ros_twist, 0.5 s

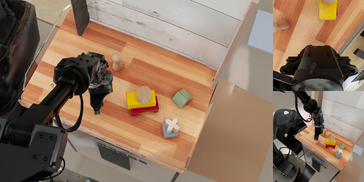R 240 36 55, 1 0 -100, -88 -48 0, 28. Camera 9 -152 867, 32 13 -94, 39 -92 0

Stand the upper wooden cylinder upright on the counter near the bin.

twist: {linear: {x: -0.001, y: 0.003, z: -0.030}, angular: {x: 0.01, y: 0.00, z: 0.00}}
gripper: {position: 0.018}
